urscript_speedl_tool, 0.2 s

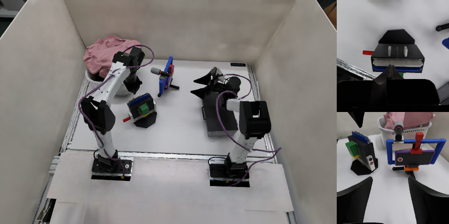R 159 780 596, -96 -6 28, 28 2 96, 70. L -165 778 551, -19 95 24, 83 2 55, 0. Camera 988, 2 87 48, 100 -2 0

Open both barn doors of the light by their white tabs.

speedl(in_tool([0.000, 0.000, 0.000, 0.00, 0.00, 0.00]), a=5) # right
rq_move(46) # right
speedl(in_tool([0.001, -0.002, -0.001, 0.02, 0.01, 0.01]), a=5) # left
rq_move(255) # left
